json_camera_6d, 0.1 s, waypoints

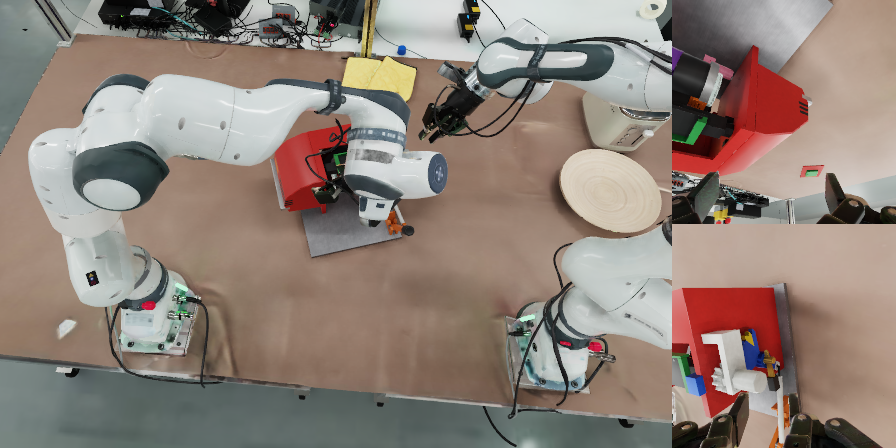R 253 -236 1113, -52 55 65, 83 14 54, 33. L -25 -107 988, -58 -7 81, -64 65 -40, 85. Camera 1110, 1 -44 -90
{"right": {"position": [0.253, -0.236, 1.113], "rotation": [-0.210, -0.821, 0.530, 0.829, 0.138, 0.542], "gripper": 0.033}, "left": {"position": [-0.025, -0.107, 0.988], "rotation": [0.503, 0.756, 0.419, -0.643, 0.651, -0.403], "gripper": 0.085}}

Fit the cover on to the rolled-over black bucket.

{"right": {"position": [0.245, -0.262, 1.099], "rotation": [-0.211, -0.805, 0.554, 0.927, 0.016, 0.376], "gripper": 0.034}, "left": {"position": [-0.068, -0.111, 1.018], "rotation": [0.633, 0.702, 0.327, -0.562, 0.707, -0.429], "gripper": 0.085}}
